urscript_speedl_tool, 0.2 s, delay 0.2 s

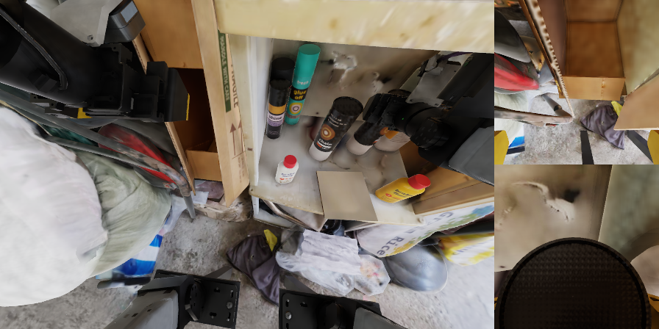R 344 289 308, 30 48 82, 94 0 -34, 76. L -158 152 182, 6 89 46, 99 -1 -11, 93. Camera 454, -5 87 49, 100 6 0

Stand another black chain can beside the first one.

speedl(in_tool([-0.004, 0.001, -0.006, 0.00, -0.02, 0.00]), a=5) # right
rq_move(44) # right
speedl(in_tool([0.000, 0.000, 0.000, 0.00, 0.00, 0.00]), a=5) # left
rq_move(0) # left
